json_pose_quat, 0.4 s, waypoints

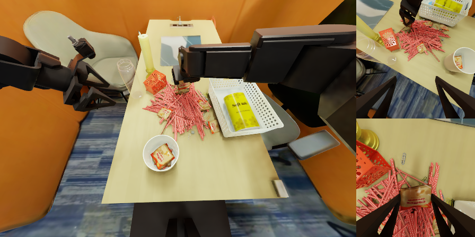R 644 -18 69, 37 6 -93, 20 -98 2, 63. L 464 226 187, 29 -55 -79, -88 -47 1, 82. Base. Camera 221 24 444, 51 -2 -86, -2 -100 1
{"right": {"position": [0.644, -0.018, 0.069], "rotation": [0.011, -0.977, -0.101, -0.190], "gripper": 0.063}, "left": {"position": [0.464, 0.226, 0.187], "rotation": [0.170, 0.811, -0.485, 0.279], "gripper": 0.082}, "base": [0.000, 0.000, 0.000]}

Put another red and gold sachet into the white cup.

{"right": {"position": [0.518, 0.011, 0.110], "rotation": [0.007, -0.946, -0.302, -0.120], "gripper": 0.061}}
